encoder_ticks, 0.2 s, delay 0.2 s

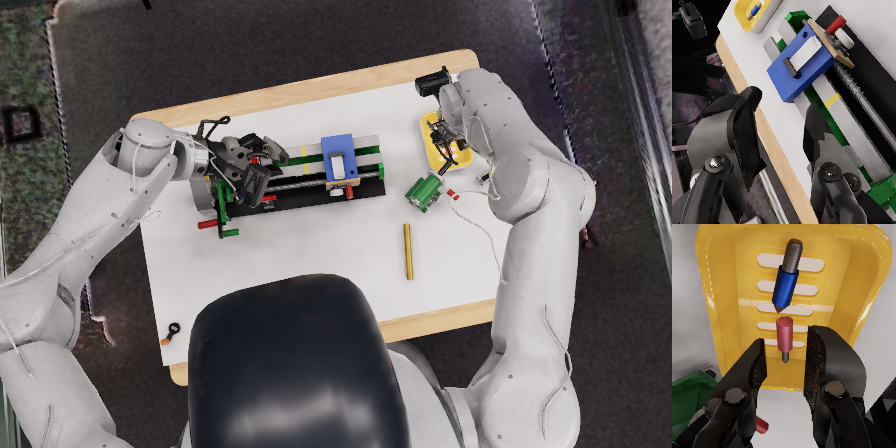R joints 4 -66 -68 -48 53 -4 41, 472 -362 42, -1 0 -100, 12 -99 0, 25. L joints 18 -63 -3 -63 106 -30 46, 453 -7 213, -9 -84 -53, -63 46 -62, 24. Camera 155 -49 1361, 14 -3 -99, -20 -98 0
2093,1296,1270,1501,2646,2005,2519,25,2254,1334,2018,1333,3249,1705,2568,24

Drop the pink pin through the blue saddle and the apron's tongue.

2064,1287,1275,1533,2650,1999,2519,24,2254,1334,2018,1333,3249,1705,2568,25
